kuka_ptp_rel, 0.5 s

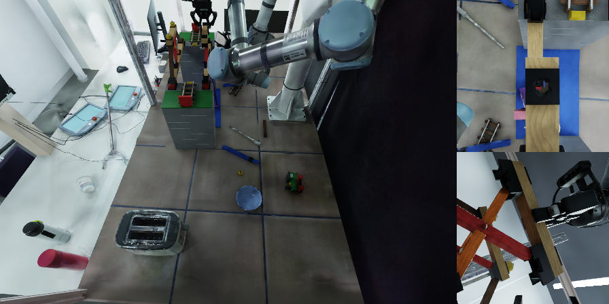R joints 19 -42 74 63 35 -116, 501 -102 453, 76 18 62, -53 -39 76, 48. L joints -56 -175 -85 -41 -124 220, 554 6 527, 2 2 -100, 100 8 2, 31. Camera 384 1118 1019, 2 -57 -82, -100 -5 1

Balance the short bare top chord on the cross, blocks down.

R: GRIP(48.0)
L: PTP_REL {A1 0.30, A2 0.41, A3 -0.16, A4 -0.43, A5 0.16, A6 -0.31}
L: GRIP(0.0)
